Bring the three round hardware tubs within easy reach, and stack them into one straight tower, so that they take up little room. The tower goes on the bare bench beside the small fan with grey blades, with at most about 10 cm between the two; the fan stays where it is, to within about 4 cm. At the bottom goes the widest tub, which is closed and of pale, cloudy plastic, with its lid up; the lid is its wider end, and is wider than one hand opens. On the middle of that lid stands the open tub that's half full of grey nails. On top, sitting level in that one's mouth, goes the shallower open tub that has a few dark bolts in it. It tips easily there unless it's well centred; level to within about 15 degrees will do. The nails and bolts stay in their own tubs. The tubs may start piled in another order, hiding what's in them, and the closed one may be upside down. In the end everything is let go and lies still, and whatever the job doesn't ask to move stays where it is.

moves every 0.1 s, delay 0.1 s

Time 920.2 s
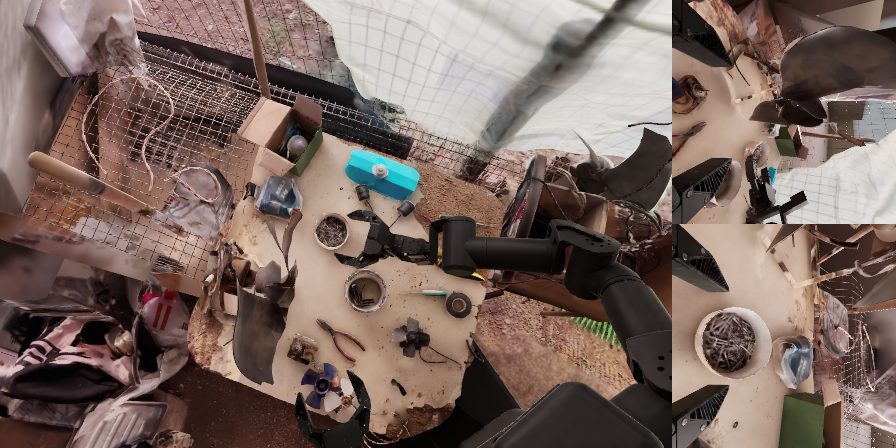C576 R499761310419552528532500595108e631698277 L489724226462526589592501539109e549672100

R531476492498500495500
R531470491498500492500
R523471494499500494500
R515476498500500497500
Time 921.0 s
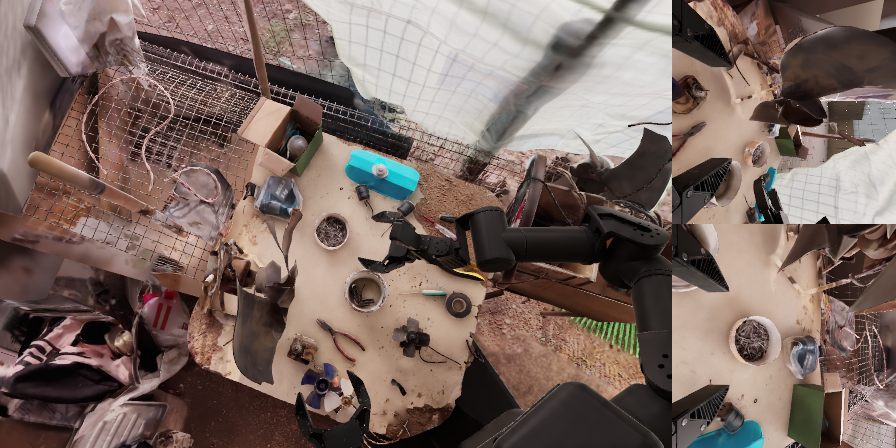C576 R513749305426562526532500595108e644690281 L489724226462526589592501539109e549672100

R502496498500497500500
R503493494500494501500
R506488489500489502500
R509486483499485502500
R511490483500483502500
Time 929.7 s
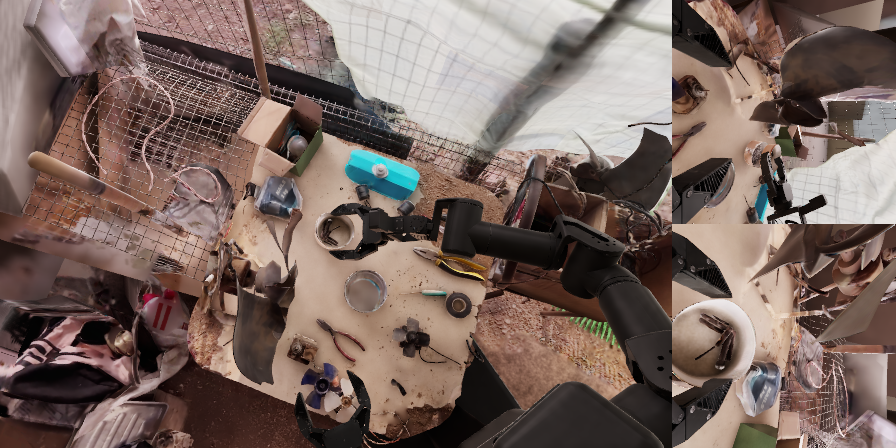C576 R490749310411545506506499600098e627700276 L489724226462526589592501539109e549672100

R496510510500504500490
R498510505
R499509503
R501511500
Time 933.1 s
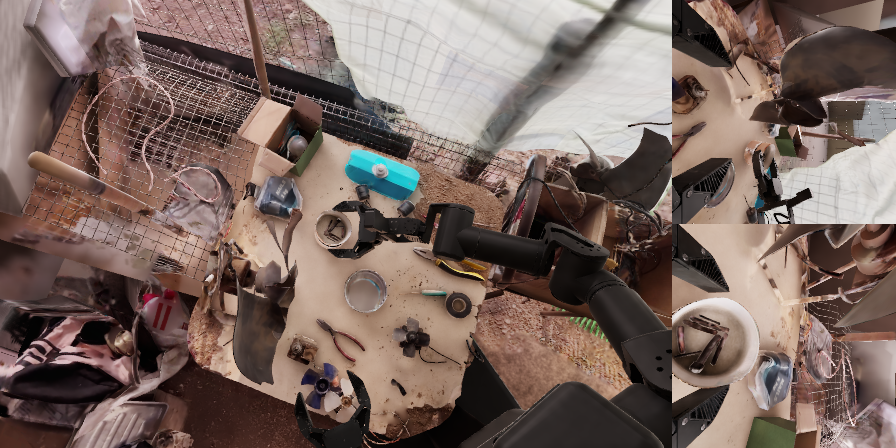C576 R489758312411545510510499599107e623702274 L489724226462526589592501539109e549672100

R499498500
hold
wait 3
R500503500
R499506500
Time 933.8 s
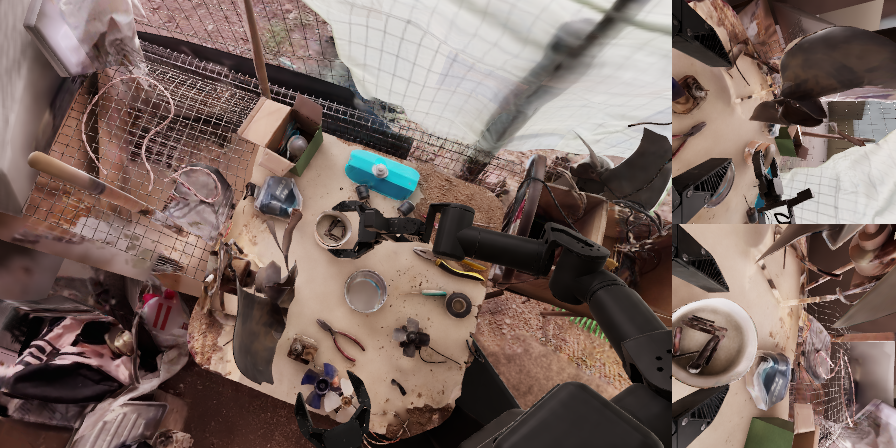C576 R489757313411544510510499599107e622703273 L489724226462526589592501539109e549672100

R499513498499500501500
R499517496
R500521497
R499520497500500501500
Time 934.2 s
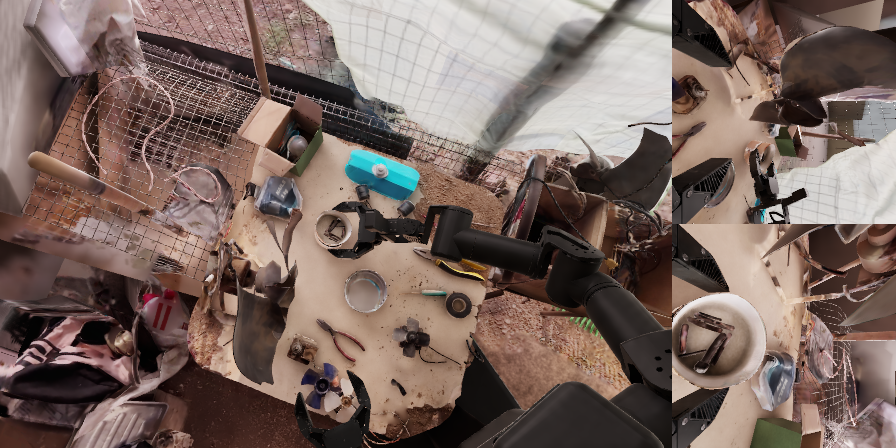C576 R489763313410543509510500599107e620704272 L489724226462526589592501539109e549672100

R499516497
R500514496
R499505498499500500467
R499502498499500500467
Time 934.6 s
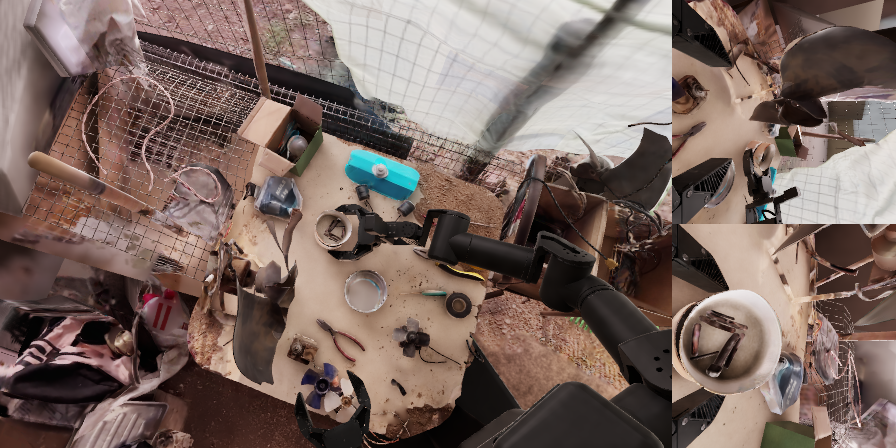C576 R489767313410542510510499599105e618705270 L489724226462526589592501539109e549672100

R499501498499500500472
R500501499500500500482
R500501499500500500482
R500501499500500500482
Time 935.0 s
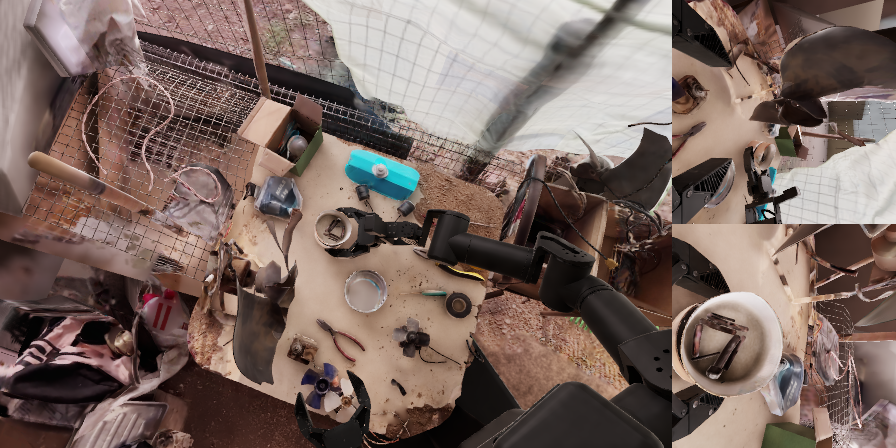C576 R489767312410542509510500599093e618705270 L489724226462526589592501539109e549672100

R500498499
R500495499
R500487499
R499479500
R497471502
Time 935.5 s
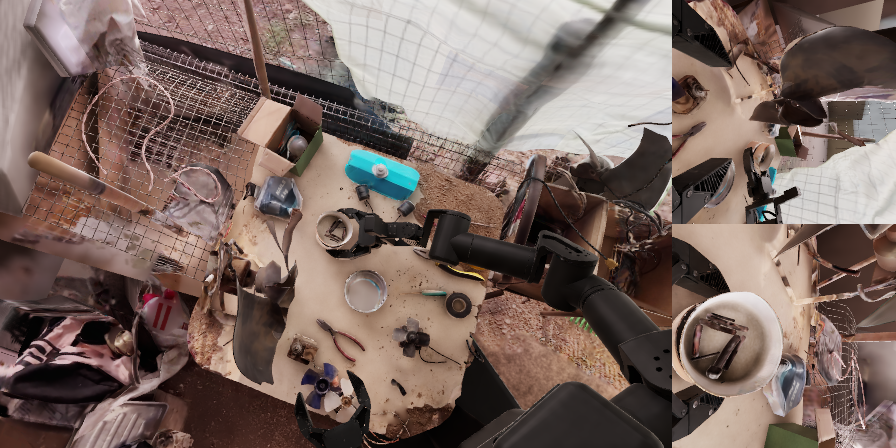C576 R490767311411545509510500599093e620705271 L489724226462526589592501539109e549672100

R494466503501500503490
R493469505501500503490
R494474505501500503490
R495481504501500503490
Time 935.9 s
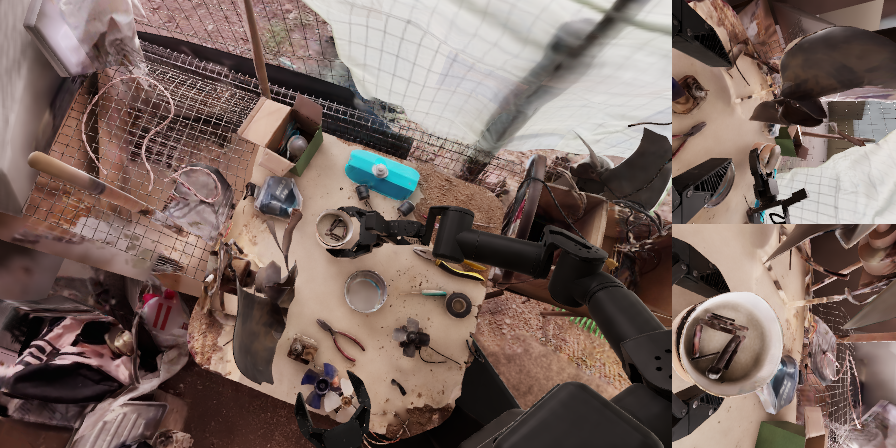C576 R490761311411545509510501599093e622703273 L489724226462526589592501539109e549672100

R495485504501500503490
R495486504501500503490
R495486504501500503490
R495486504501500503490
R495486504501500503490
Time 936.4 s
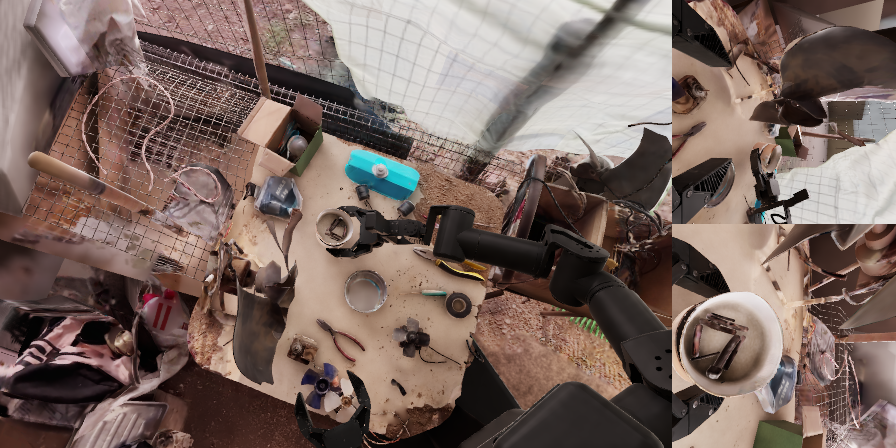C576 R490759311411545509510501599093e623703273 L489724226462526589592501539109e549672100

R496489503
R498494501
R499497500
hold
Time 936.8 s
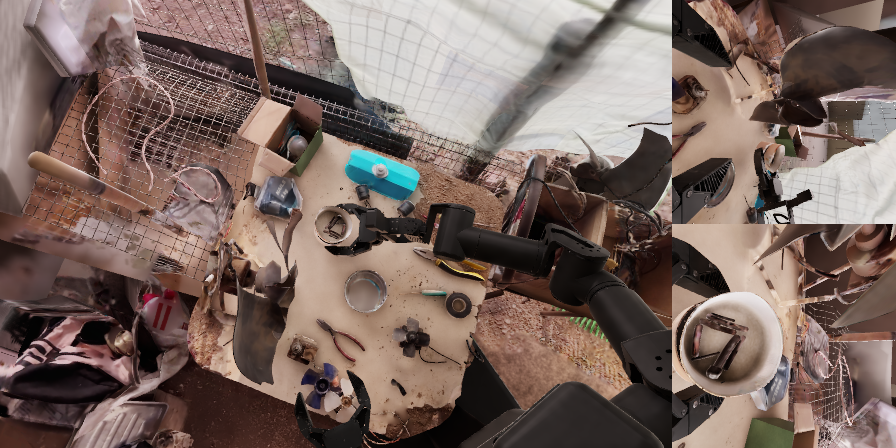C576 R489757312410543509510500599093e623703273 L489724226462526589592501539109e549672100

hold
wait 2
R502498497500499500490
R504497493500497500490
R509496483500494500490
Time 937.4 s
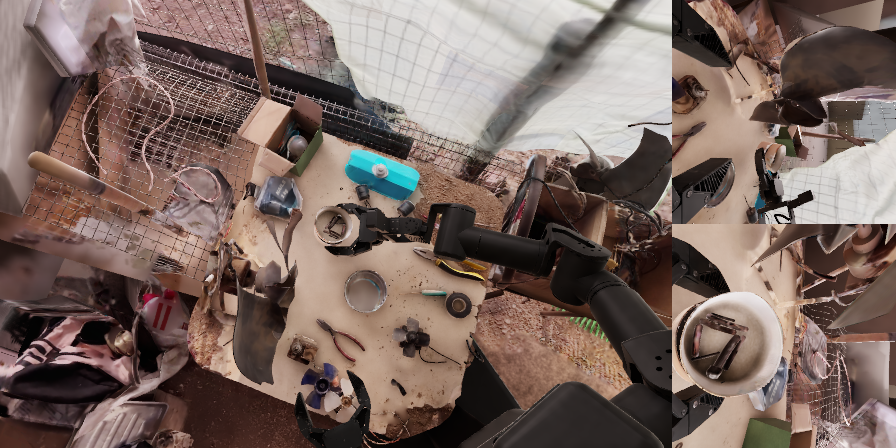C576 R489755311410542507508500600093e625702274 L489724226462526589592501539109e549672100

R513495476500491499490
R516496468500489499490
R518496467500488499490
R514499475500491499490
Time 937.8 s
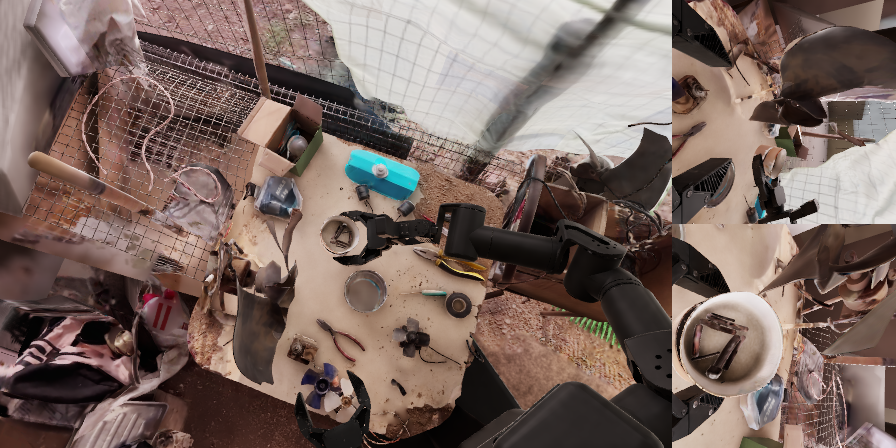C576 R495751300410542494493500600093e631700275 L489724226462526589592501539109e549672100

R514501476500491499490
R516502469500489499490
R514503474500491499490
R514504474499491499490
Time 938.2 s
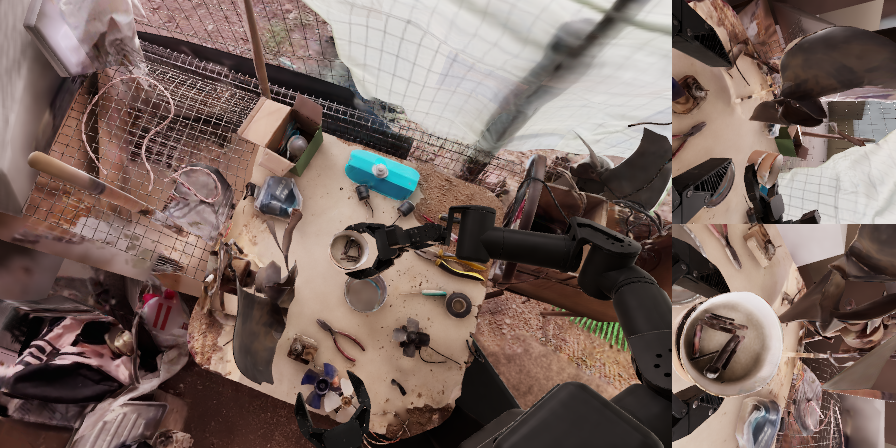C576 R499751291411543484482500598093e636698276 L489724226462526589592501539109e549672100

R517504470499489500490
R515505474500491500490e510501495
R515506474500491499490
R516503471499490499490
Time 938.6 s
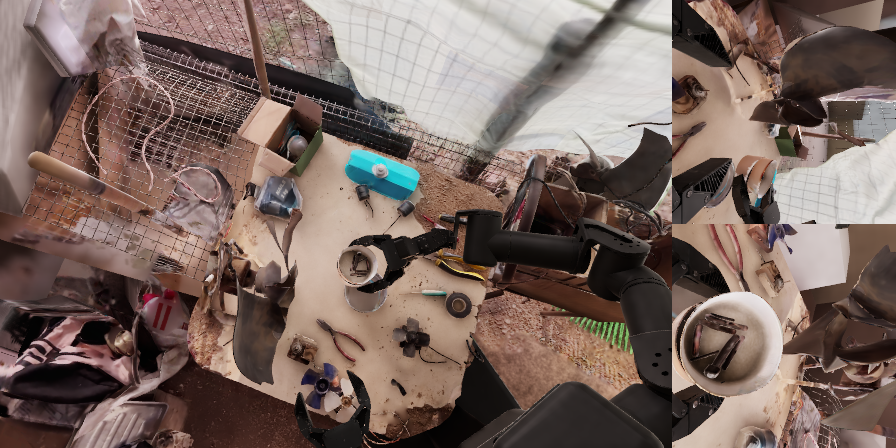C576 R506751280415542470466500594093e641697275 L489724226462526589592501539109e549672100

R513502476499492499490
R513507478500492499490
R512509479500492499490
R510509482499494499490
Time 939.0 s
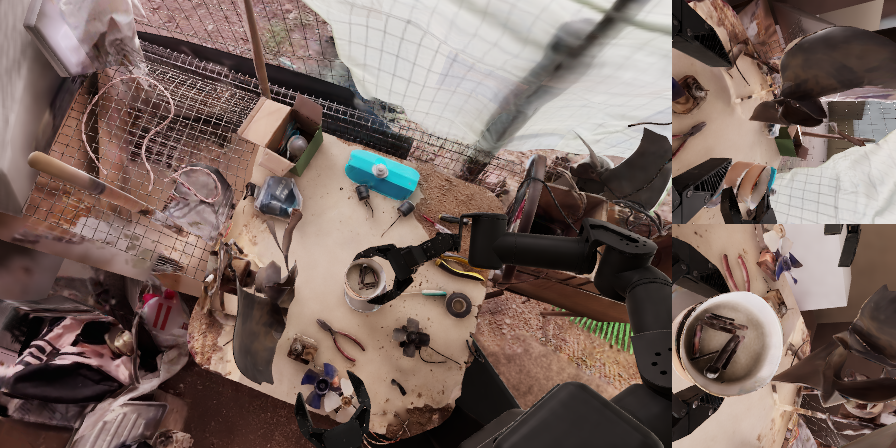C576 R510751271419542459455499589093e643697275 L489724226462526589592501539109e549672100

R507512489499497499490
R506515493
R505515493499498499490
R502509493
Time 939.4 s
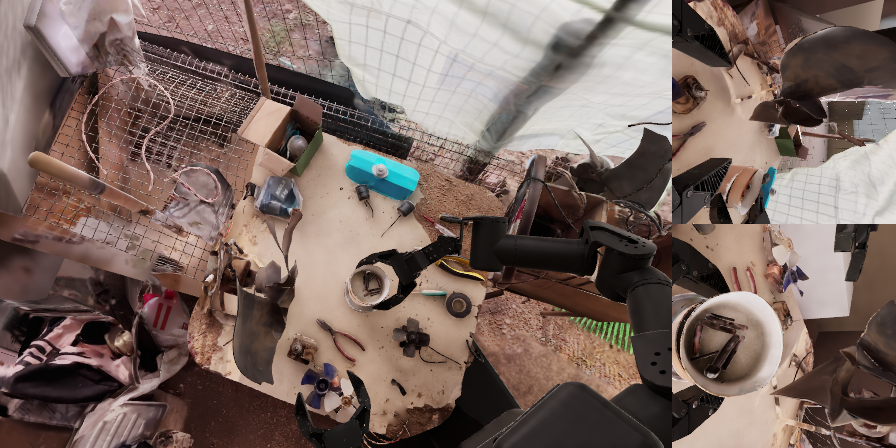C576 R513754268421542456452500587093e643697275 L489724226462526589592501539109e549672100

R500508496
R501510496
R501511495
R501511495
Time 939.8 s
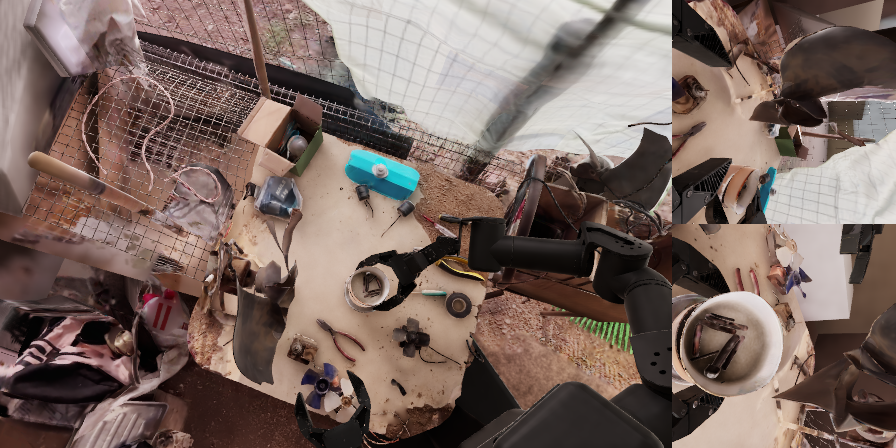C576 R512757268421542456451499587093e642698274 L489724226462526589592501539109e549672100

R501509496
R501509496
R501507496
R501505495
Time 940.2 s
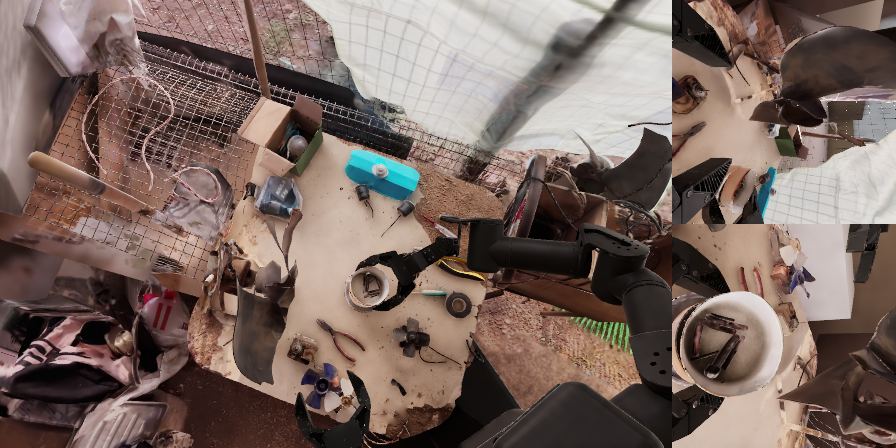C576 R512758268421542456451499587093e642699273 L489724226462526589592501539109e549672100

R501504496
R501504496
R501504496
R501504496
R501504496
R501504497
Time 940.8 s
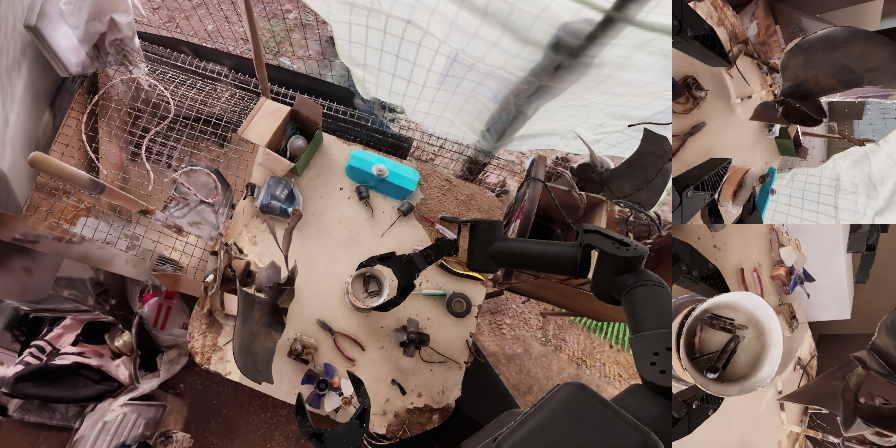C576 R512758267421542456451500587093e641699273 L489724226462526589592501539109e549672100

R501503498
R501503499
R501502500
R501502500
R501502500
R501502500
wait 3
R501501500500500499515
R501501500500500499515
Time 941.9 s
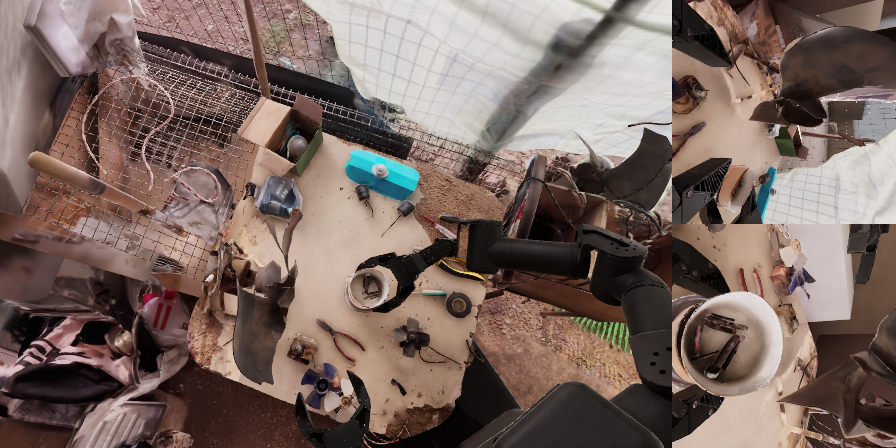C576 R512759267421542455451501587094e641699273 L489724226462526589592501539109e549672100

R501501500500500500513
R500500502501501500506
hold
hold
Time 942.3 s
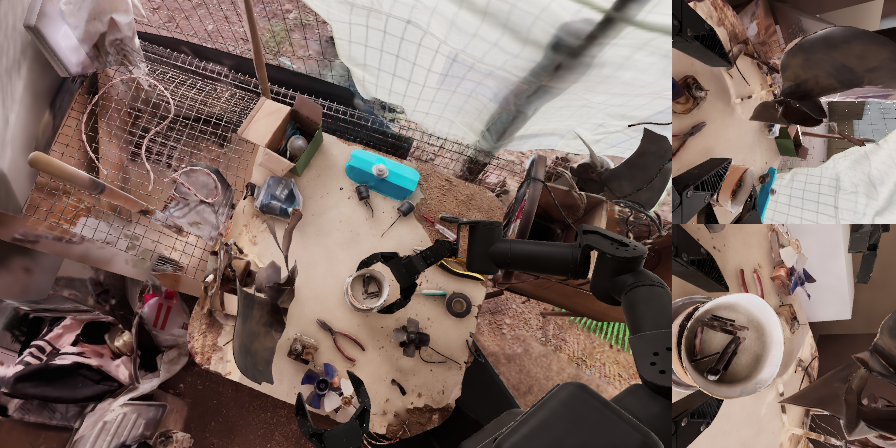C576 R512759267421542456451501587107e641699273 L489724226462526589592501539109e549672100

hold
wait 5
R505497503
R511494506
R520488511
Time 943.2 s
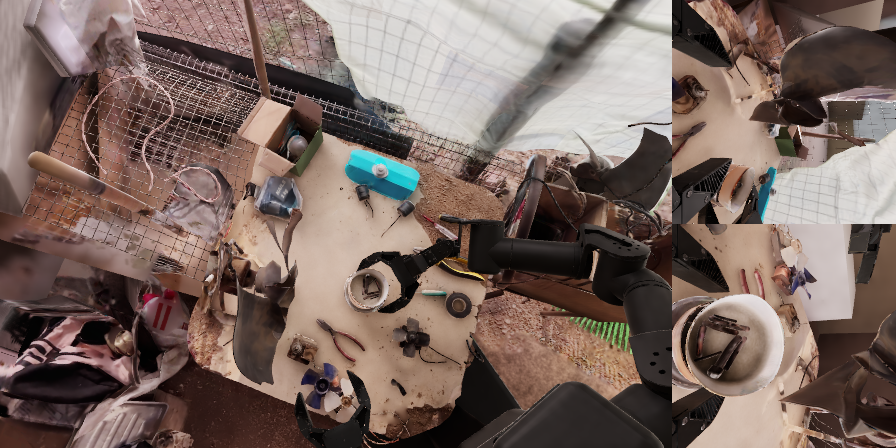C576 R514759268421543456452500588107e643698274 L489724226462526589592501539109e549672100

R525484513500499499500
R518489510
R522483513502500496500
R532473517504500493500
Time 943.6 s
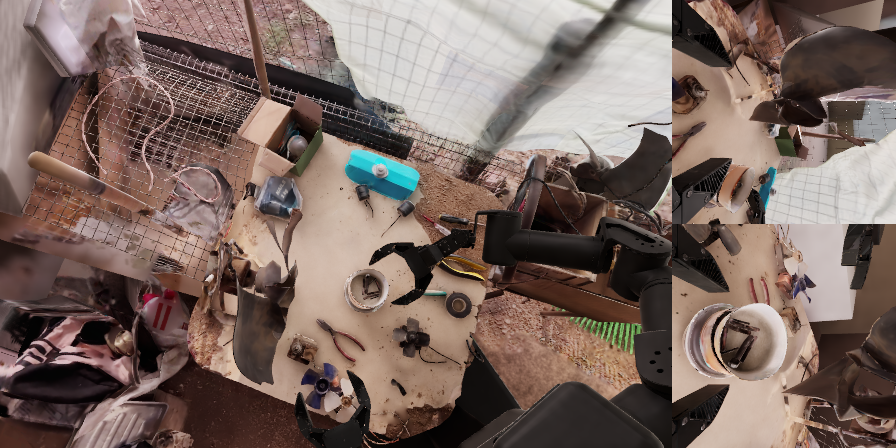C576 R524753272423546456451502587107e652691276 L489724226462526589592501539109e549672100

R530472521505500494500
R522479514503500496500
R511490505
R503496501
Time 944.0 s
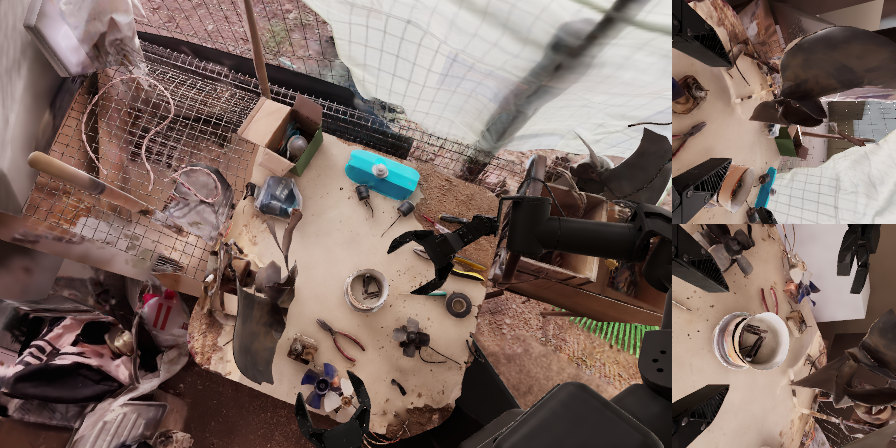C576 R533745279426553459452500588107e659683278 L489724226462526589592501539109e549672100

R500499498
hold
hold
hold
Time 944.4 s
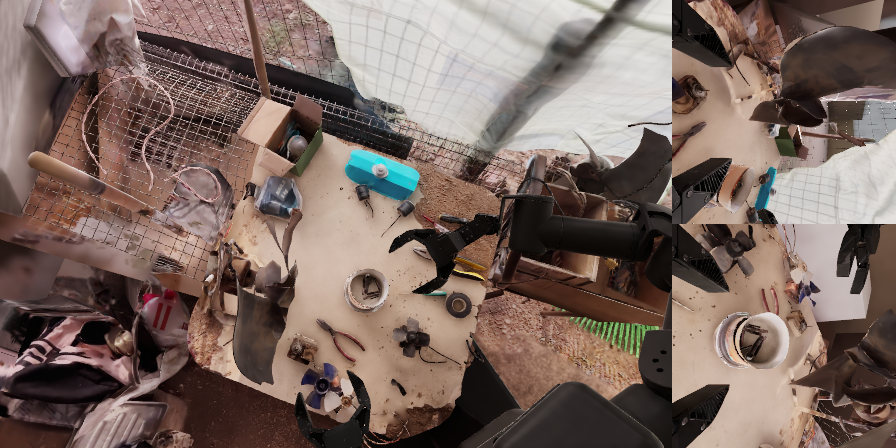C576 R533745279426553459452500588107e660682278 L489724226462526589592501539109e549672100

hold
hold
hold
hold
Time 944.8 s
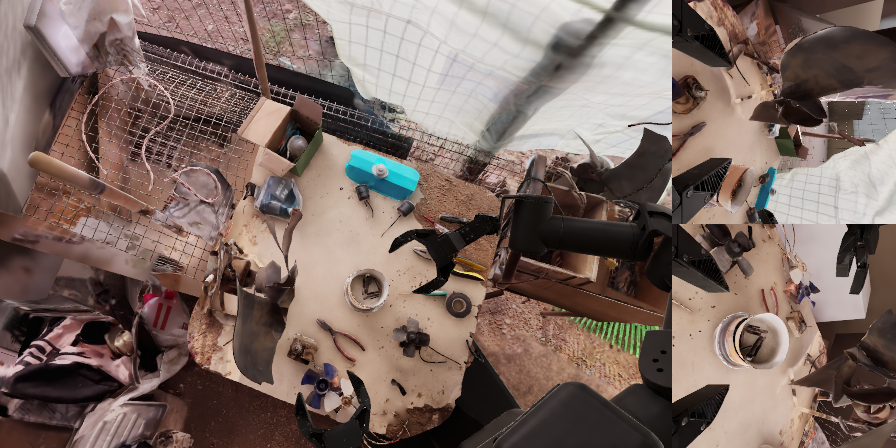C576 R533745279426553459452500588107e660682278 L489724226462526589592501539109e549672100

hold
hold
hold
hold
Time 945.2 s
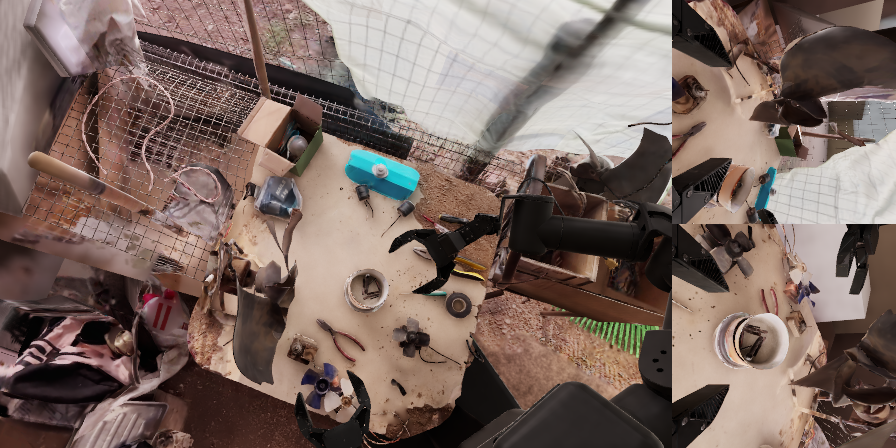C576 R533745279426553459452500588107e660682278 L489724226462526589592501539109e549672100

hold
hold
hold
hold
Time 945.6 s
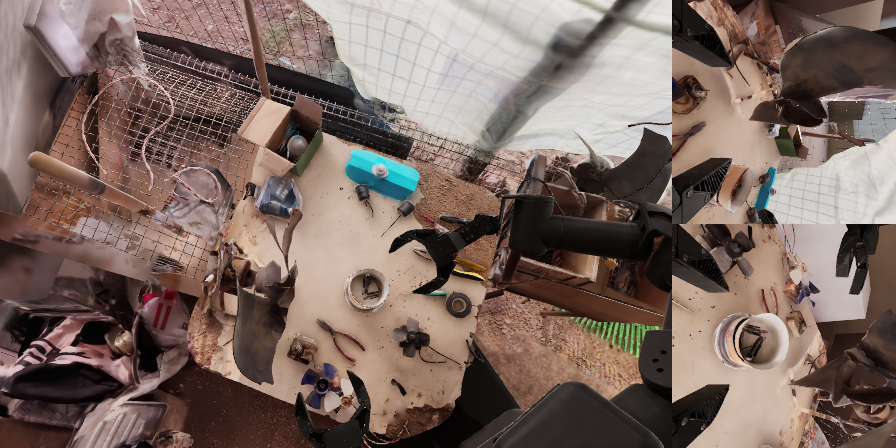C576 R533745279426553459452500588107e660682278 L489724226462526589592501539109e549672100

done
